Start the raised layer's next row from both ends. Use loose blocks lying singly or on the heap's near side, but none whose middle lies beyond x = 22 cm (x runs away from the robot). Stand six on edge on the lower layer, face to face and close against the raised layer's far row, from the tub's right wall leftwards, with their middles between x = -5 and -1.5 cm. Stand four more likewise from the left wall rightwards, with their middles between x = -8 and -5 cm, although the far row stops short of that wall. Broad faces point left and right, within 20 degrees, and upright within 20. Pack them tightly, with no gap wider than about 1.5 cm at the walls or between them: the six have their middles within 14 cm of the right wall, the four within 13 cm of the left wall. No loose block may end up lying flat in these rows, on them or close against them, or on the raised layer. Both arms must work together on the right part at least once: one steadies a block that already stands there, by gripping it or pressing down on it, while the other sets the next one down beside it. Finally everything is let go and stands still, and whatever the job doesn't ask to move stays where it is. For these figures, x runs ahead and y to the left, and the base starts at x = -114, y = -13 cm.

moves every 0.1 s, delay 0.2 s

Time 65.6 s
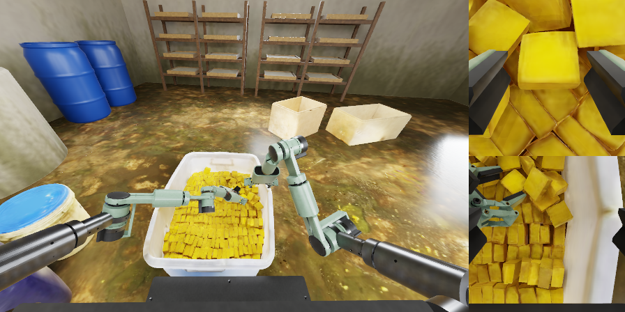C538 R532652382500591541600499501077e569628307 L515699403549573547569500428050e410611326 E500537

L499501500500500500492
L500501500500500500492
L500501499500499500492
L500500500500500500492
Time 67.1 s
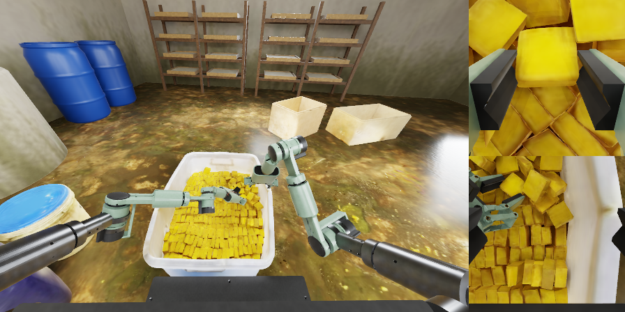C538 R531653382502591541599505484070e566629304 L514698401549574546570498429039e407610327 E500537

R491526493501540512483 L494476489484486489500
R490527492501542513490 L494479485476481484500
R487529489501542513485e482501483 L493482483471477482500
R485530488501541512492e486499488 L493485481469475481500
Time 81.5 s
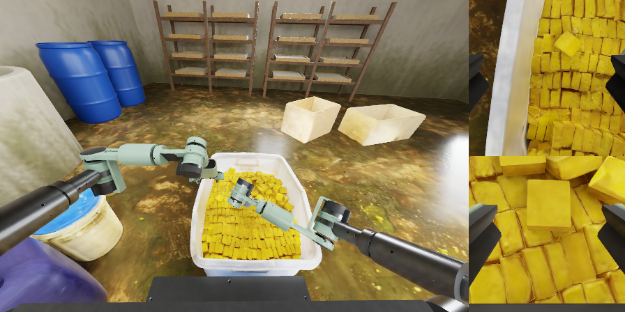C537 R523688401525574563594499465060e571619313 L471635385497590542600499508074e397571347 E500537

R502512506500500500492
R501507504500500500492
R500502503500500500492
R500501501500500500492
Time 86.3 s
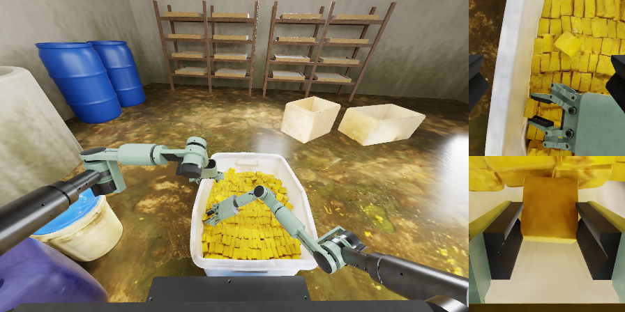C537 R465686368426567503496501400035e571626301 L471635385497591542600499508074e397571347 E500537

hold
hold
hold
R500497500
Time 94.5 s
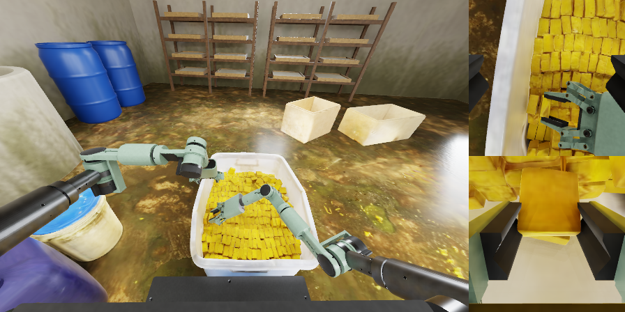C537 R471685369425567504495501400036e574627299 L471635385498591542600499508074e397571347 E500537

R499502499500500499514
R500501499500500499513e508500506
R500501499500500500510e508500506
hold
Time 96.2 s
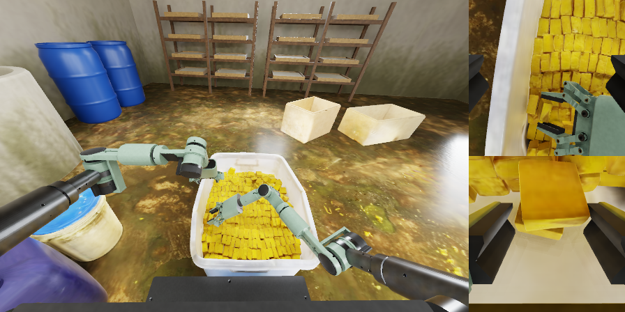C537 R470682368426568503496501400047e577627301 L471635385497591542600499508074e397571347 E500537

R533487515526484493509e535504508
R542491517533479491507
R547495518534478489505
R548498518534477487500
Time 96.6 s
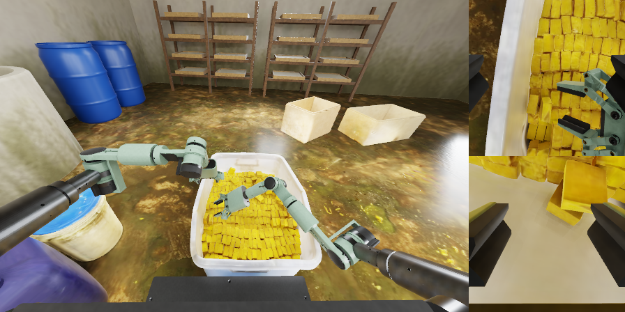C537 R482674375431571513521538410054e588628304 L471635385497591542600499508074e397571347 E500537

R548499519534476486500
R548501519533476485500
R549503518532476483500
R549505518532476481500e540495500
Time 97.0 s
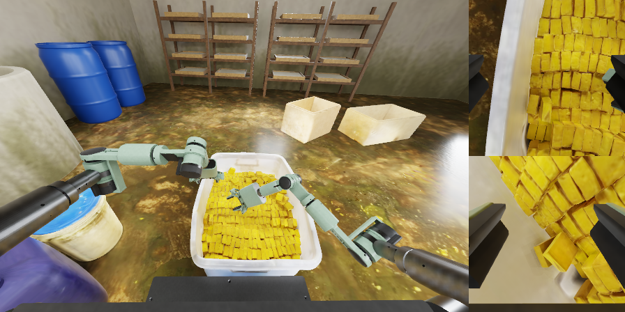C537 R502673383438574527559566453055e606628306 L471635385497591542600499508074e397571347 E500537

R548508519530475480500e538494500
R548510518529475479500
R548512519528475477500
R548513519527475476500
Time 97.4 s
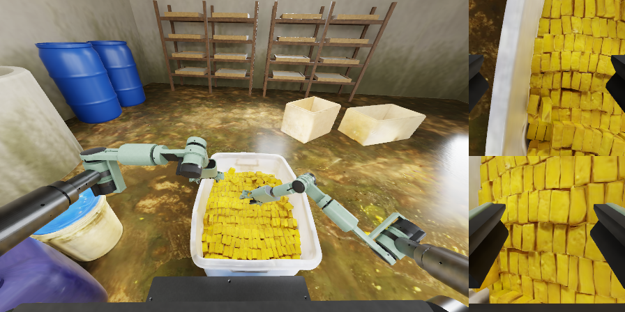C537 R522675391448575540584553511055e624625307 L471635385497591542600499508074e397571347 E500537

R545514517524478477500
R541513516522480479500
R529510511515485485500
R519507507509491490500
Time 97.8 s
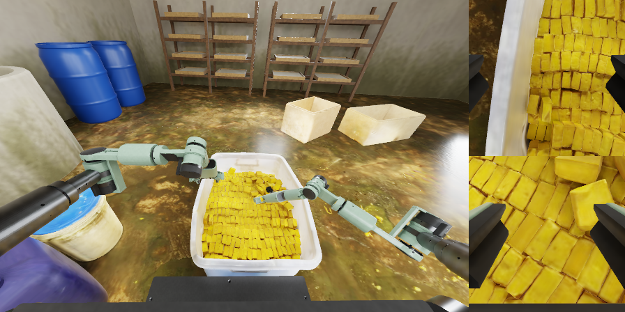C537 R542683397458575552583508555055e638619307 L471635385497591542600499508074e397571347 E500537

R508503504504496495500e502501498
R502501501e498503498
hold
hold
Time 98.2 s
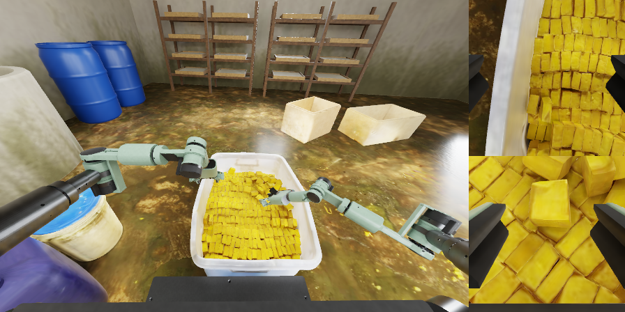C537 R545683400460574554580499560055e641618307 L471635385497591542600499508074e397571347 E500537

hold
R500504500500500500496
R501507499
R499512501500501500495
R497517504500501500494
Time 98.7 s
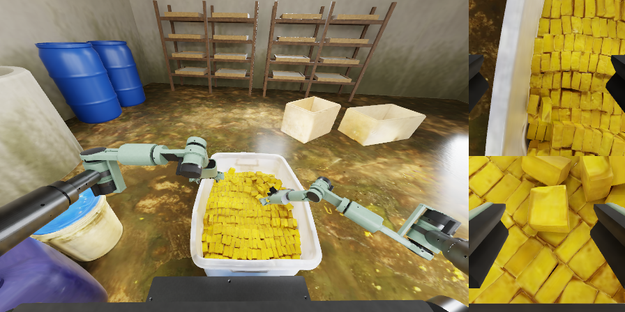C537 R545683400460574554580499560052e640618307 L471635385497591542600499508074e397571347 E500537

R494517507500500500495
R493516509
R494511507
R496506504
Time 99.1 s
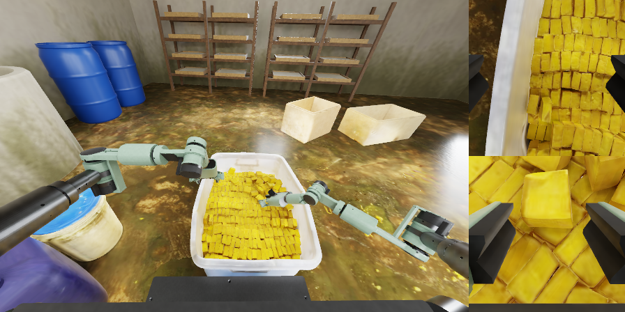C537 R544692402461575554580499560046e638620307 L471635385497591542600499508074e397571347 E500537

R498502502500500500495
R499500500500500500495
R499500500500500500492
R500501500500500500492
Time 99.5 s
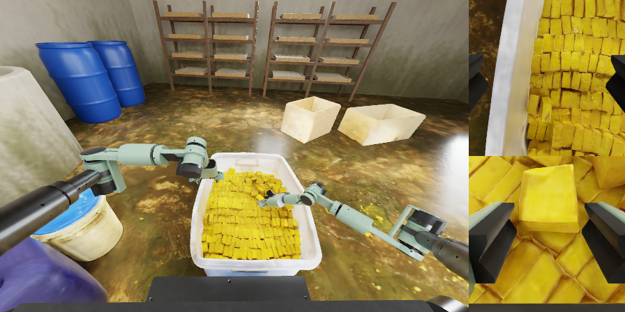C537 R543693403461574554580499560041e636620307 L471635385497591542600499508074e397571347 E500537

R500501500500500500492
R500500500500500500492
R500500500500500500492
R500501500500500500495
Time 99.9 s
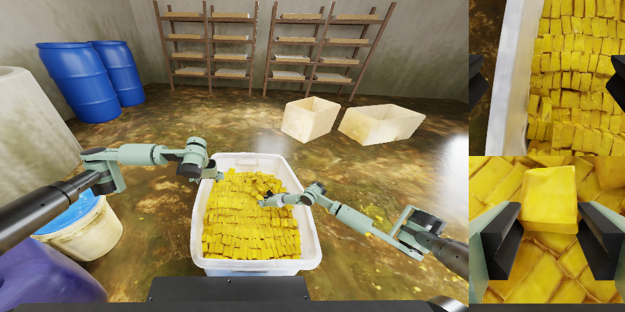C537 R543693403461574554580499560036e636620307 L471635385497591542600499508074e397571347 E500537

R500501500500500500506
hold
hold
hold
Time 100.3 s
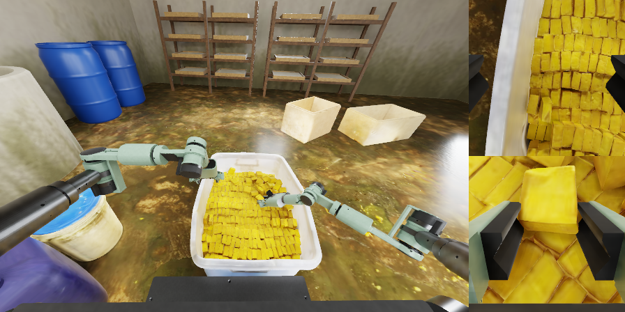C537 R543693403461574554580499560036e636620307 L471635385497591542600499508074e397571347 E500537

hold
R500495499
R501491499
R498484496497503503500
R494478494494506507500
R484477490487512513500
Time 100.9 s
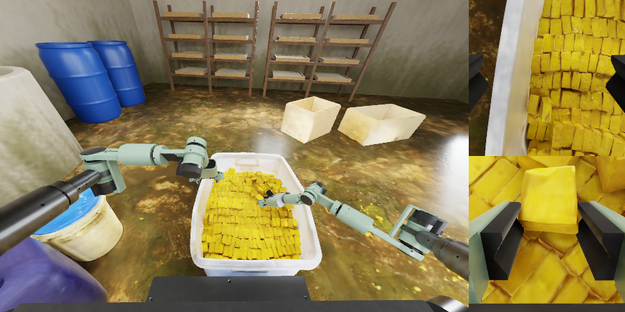C537 R543690401461575553581501558036e635620307 L471635385497591542600499508074e397571347 E500537

R476480487481518519500
R469483484477522522500
R466485483474523523500
R465488482472523522500
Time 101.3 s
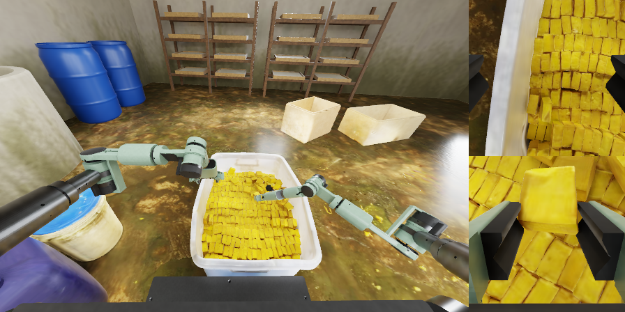C537 R534679398453576546588535531036e630622308 L471635385497591542600499508074e397571347 E500537

R465490483471524521500e463513495
R464491482470524519500e460512495
R464493481469524518500
R464494482468523516500
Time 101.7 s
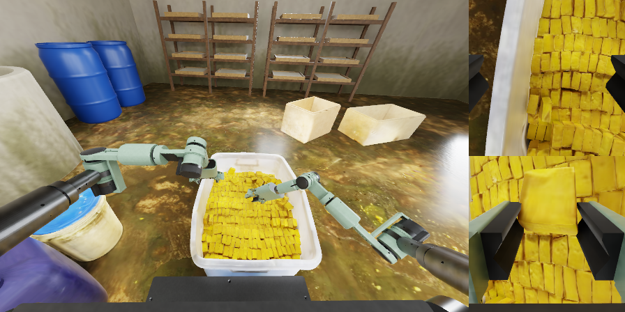C537 R519675390443576531574564477036e617626307 L471635385497591542600499508074e397571347 E500537

R465495483468523515500
R464496483467523513500
R464498482466523512500
R464499482465522510500
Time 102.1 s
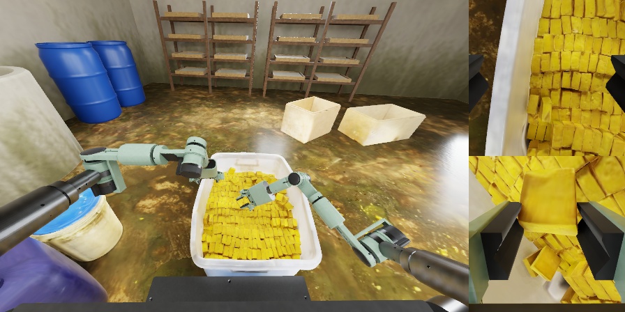C537 R503675381434574514537547420036e600628306 L471635385497591542600499508074e397571347 E500537

R465501482464521509500
R466504484467519507500
R468507484469518505500e467494500
R474512487479512503500e474496498
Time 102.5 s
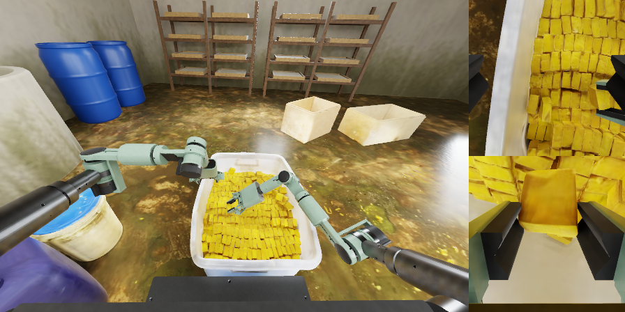C537 R491676375428570500507507401035e589627306 L471635385497591542600499508074e397571347 E500537

R480518488487507502500
R485520491493503501500
R488520493
R489515494
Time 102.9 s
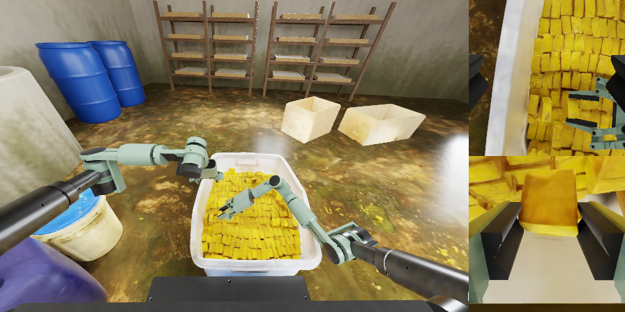C537 R483683369426567494494484401035e580625306 L471635385497591542600499508074e397571347 E500537

R490510495
R491506497
R492503499
R494501500
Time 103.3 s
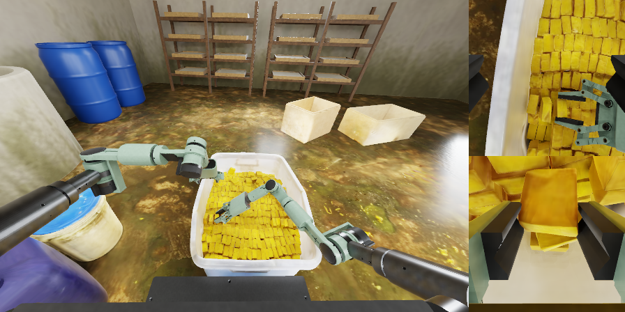C537 R478686369425566494494484401035e577625306 L471635385497591542600499508074e397571347 E500537

R496500500
R498500501501500500514e505500503
R500500502500500500513e506500504
R501500502500500500511
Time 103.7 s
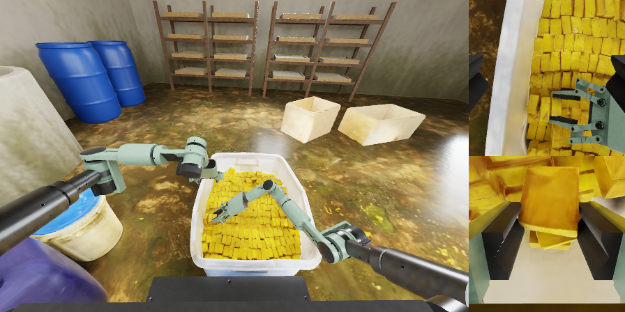C537 R475686369425566494495485401037e576624306 L471635385497591542600499508074e397571347 E500537

hold
hold
hold
R500497501
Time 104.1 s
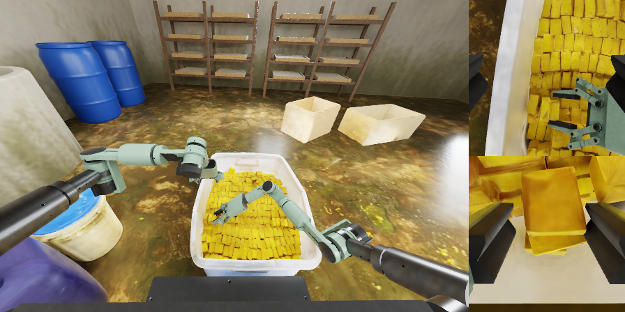C537 R476687368426566493494484401046e577624307 L471635385497591542600499508074e397571347 E500537

R500493501
R500486503501500500500
R501480504502499499500
R510480509510496497507
R516481513518493496506
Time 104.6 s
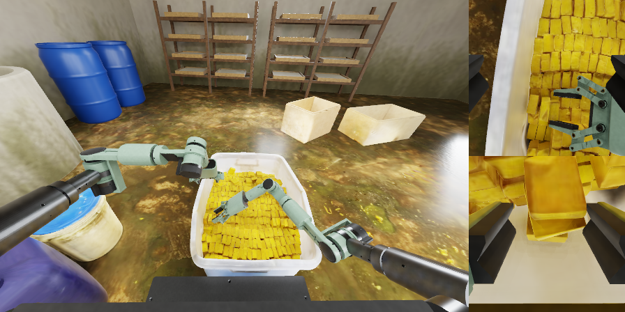C537 R476681369426567494495485401046e579624307 L471635385497591542600499508074e397571347 E500537

R526487517527488493510
R533492519533485489507
R537495521535484486506
R537497522535482485500
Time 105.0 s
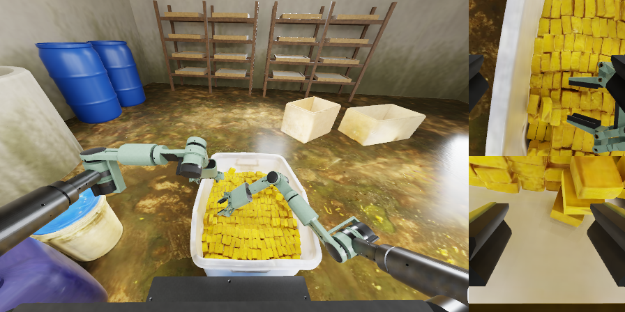C537 R485674377433573509512523404054e586626307 L471635385497591542600499508074e397571347 E500537

R538500522534481482500
R538501522533481480500
R538503523531481478500
R538506523530481476500
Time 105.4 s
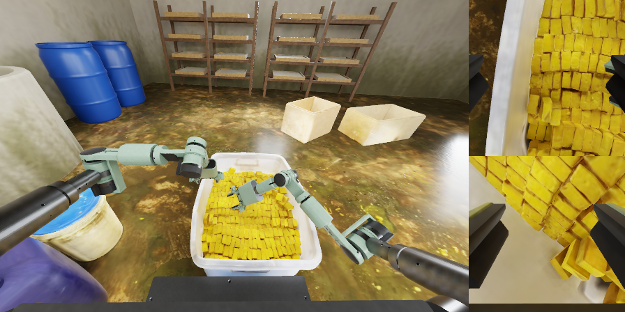C537 R501673386447578532548559435055e600627308 L471635385497591542600499508074e397571347 E500537

R538508522528481474500
R538509522526481472500
R538511523524481470500
R537513523523481469500e513496504
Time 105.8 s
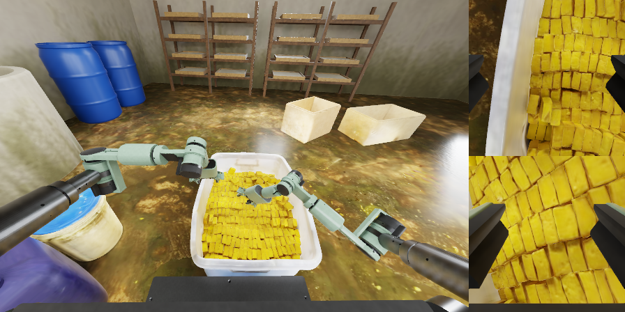C537 R517677395465578552583551479055e610626310 L471635385497591542600499508074e397571347 E500537

R534513521519483470500e508498502
R531514518516486472500
R522511512511490480500
R513506508507494487500
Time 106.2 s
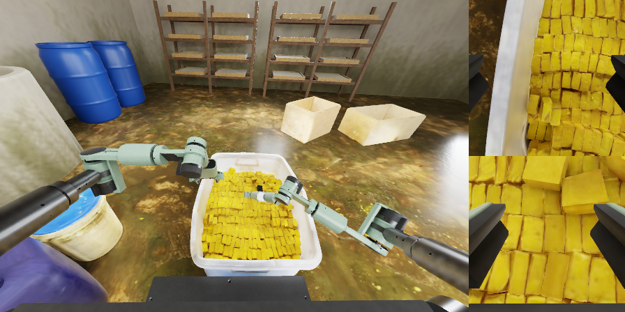C537 R532683404483572567599511513055e615624312 L471635385497591542600499508074e397571347 E500537

R506503504503497494500
R501501501
hold
hold
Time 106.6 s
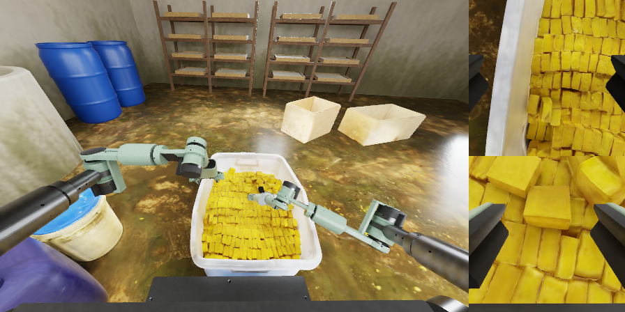C537 R535684406487570571598499519055e616623313 L471635385497591542600499508074e397571347 E500537

hold
R499504502500502500500
R499508504500504500500
R497514507500505500500
R497518510500506500500
R496517512500503500500
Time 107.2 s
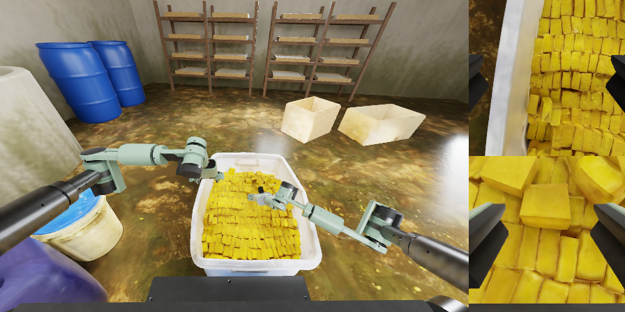C537 R536688408491570571599499513055e612623313 L471635385497591542600499508074e397571347 E500537

R497515513
R498510509
R499506505
R499503503500500500495
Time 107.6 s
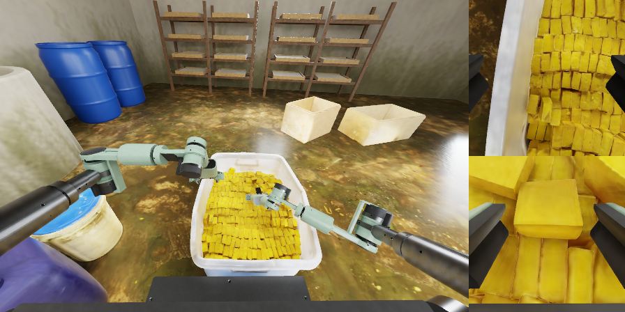C537 R535694413494570572599498510055e607624314 L471635385497591542600499508074e397571347 E500537

R500501501500500500495
R500500500500500500495
R500500500500500500492
R500500500500500500492
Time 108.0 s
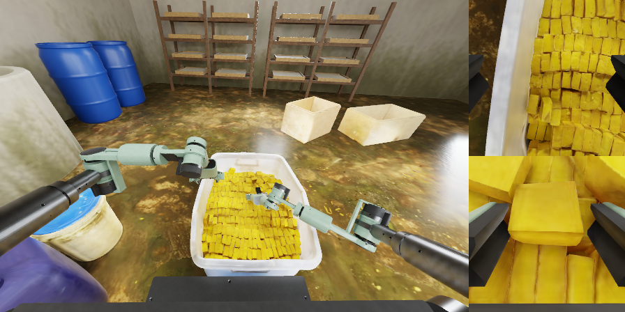C537 R534694413493569572599498511050e606624314 L471635385497591542600499508074e397571347 E500537

R500500499500500501492
R500501500500500501492
R500501500500500500492
R500500500500500500492
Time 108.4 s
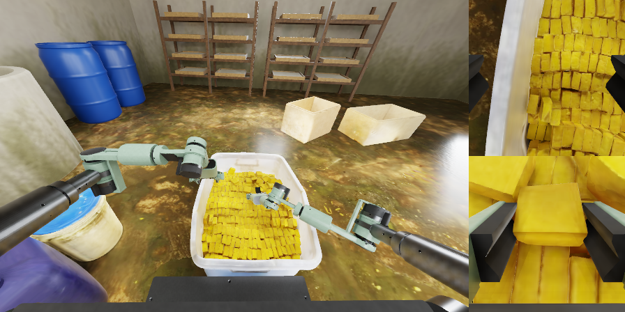C537 R533693414492569572599499511040e606623314 L471635385497591542600499508074e397571347 E500537

R500500500500500500492
R500500500500500500495
R500500500500500500506
hold
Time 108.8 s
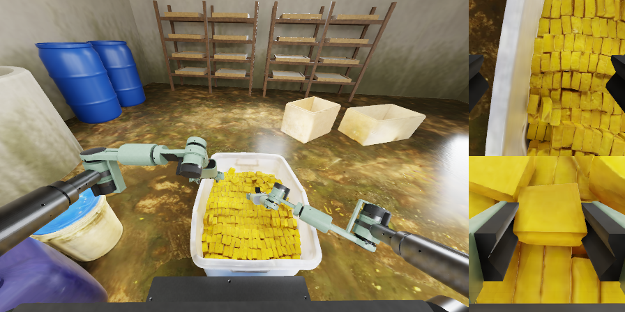C537 R534693414492569572599499511039e606623314 L471635385497591542600499508074e397571347 E500537

hold
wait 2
R500496499
R500491498
R497483494498502504500
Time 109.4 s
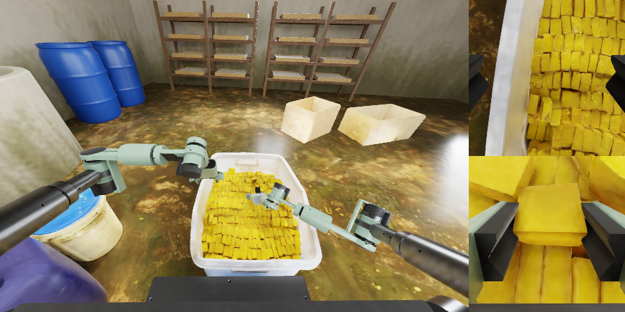C537 R533693413493569572599499511039e607623314 L471635385497591542600499508074e397571347 E500537

R494477491496504509500
R486477485490510519500
R479478480485514527500
R474481477481517530500
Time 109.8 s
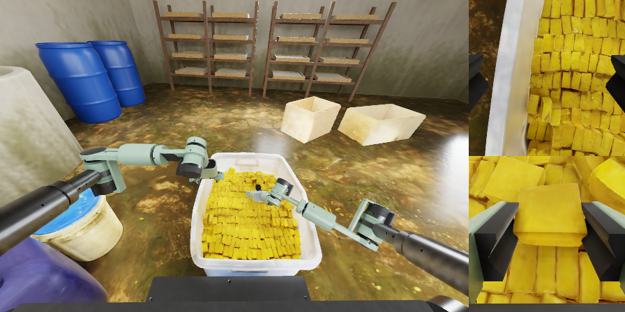C537 R528683409485574566598520500039e608623314 L471635385497591542600499508074e397571347 E500537

R472484476479519531500
R471486475476520530500e482509486
R471489474474520529500e477509486
R470492473472521527500
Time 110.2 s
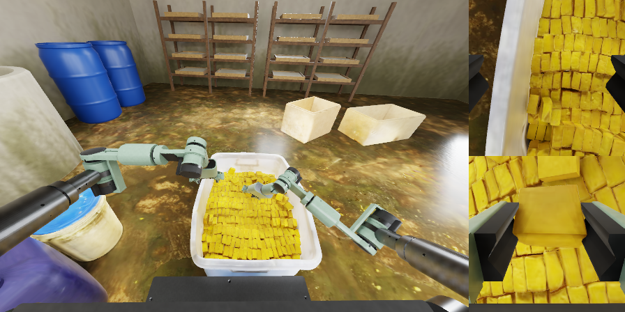C537 R518676399466581547575554461039e604625311 L471635385497591542600499508074e397571347 E500537

R470494473470521525500
R469495474468521522500
R469498474467520519500
R469500474465520517500
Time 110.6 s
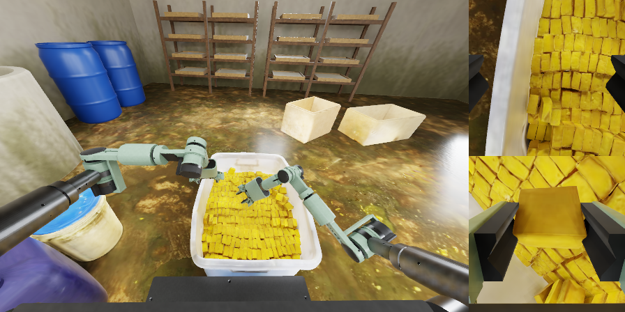C537 R507675388450583526540549422039e595626308 L471635385497591542600499508074e397571347 E500537

R469501474464519515500
R471504475465517512500
R472507476466516510500
R476513481475512506500
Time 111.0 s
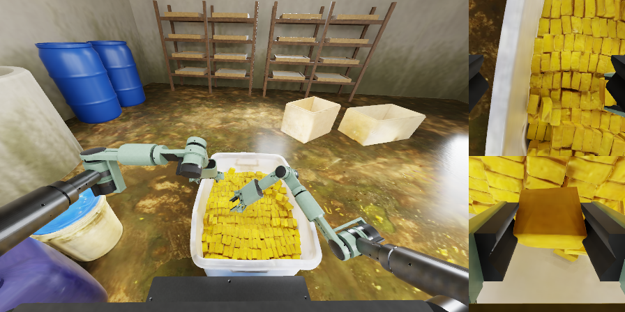C537 R495677377436577500506505400040e584624309 L471635385497591542600499508074e397571347 E500537

R480518485483507504500
R485520489492504502500
R488520492
R489516493
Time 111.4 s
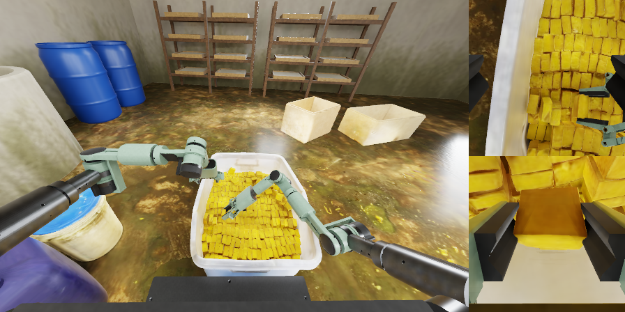C537 R486684370430571488494478403040e578622310 L471635385497591542600499508074e397571347 E500537

R489512494
R490506497
R492503499
R495501500
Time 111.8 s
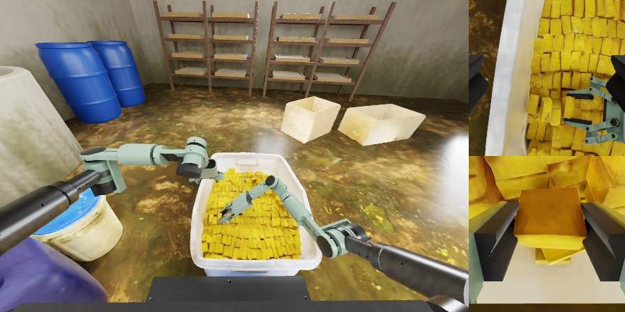C537 R482688368430571488494478403040e575622309 L471635385497591542600499508074e397571347 E500537

R496500500
R498500501500500500514
R499500503500500500513
R499500502500500500510
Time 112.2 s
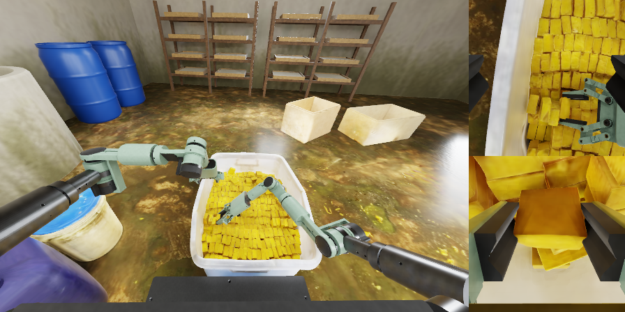C537 R481689368430571489494478403041e574621309 L471635385497591542600499508074e397571347 E500537

hold
Re504499504
Re504499504
hold
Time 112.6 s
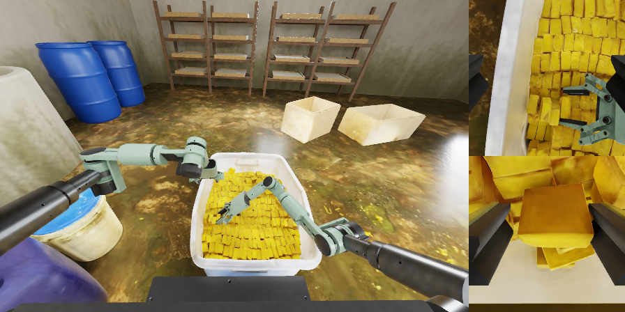C537 R481689369430571489493478403049e574621310 L471635385497591542600499508074e397571347 E500537

hold
hold
hold
R501497501
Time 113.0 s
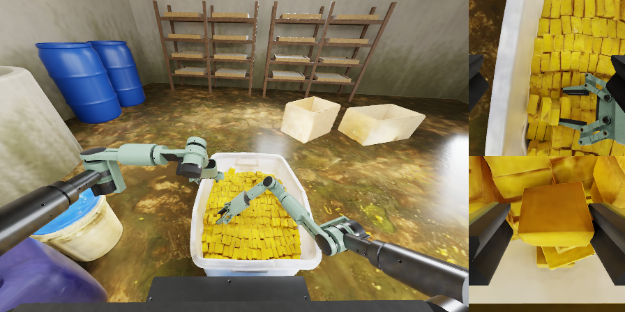C537 R481689369430571489493478403049e575621310 L471635385497591542600499508074e397571347 E500537

R500493501
R500486502
R500481503
R503480503502498499509
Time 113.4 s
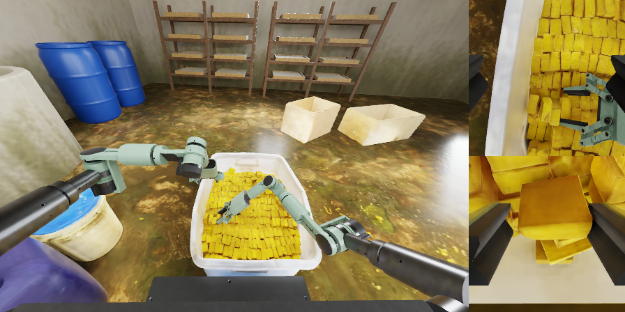C537 R481686369430571488493477403049e575621311 L471635385497591542600499508074e397571347 E500537

R505482503503496497509
R509485502505494495519
R512486501508492494515
R518484499511488490516
